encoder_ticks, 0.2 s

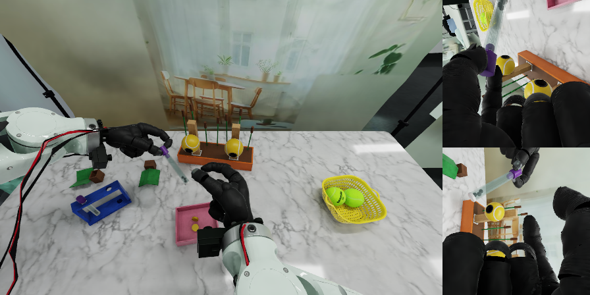R joints -75 -57 24 -125 43 10 -69, 391 35 299, 61 70 36, -71 29 64, 34, tips 0 -121 200, -1 -165 191, -10 -130 105, 7 -131 92, 23 -123 99. L joints 16 -32 6 -81 -48 -9 -27, 487 136 257, -38 -91 -19, 79 -21 -57, 13, tips -16 133 203, -26 159 188, -21 130 100, -12 126 85, 11 123 92. Camera 170 -11 611, 68 0 -74, 0 -100 0
1197,1400,2323,620,2540,2158,1261,34,0,-121,200,-1,-165,191,-10,-130,105,7,-131,92,23,-123,99,2233,1687,2112,1128,1498,1946,1743,13,-16,133,203,-26,159,188,-21,130,100,-12,126,85,11,123,92

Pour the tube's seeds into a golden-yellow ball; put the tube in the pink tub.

1133,1357,2331,693,2509,2066,1282,38,0,-121,200,-1,-165,191,-10,-130,105,7,-131,92,23,-123,99,2193,1621,2112,1192,1468,2027,1637,0,-16,133,203,-26,159,188,-21,130,100,-12,126,85,11,123,92
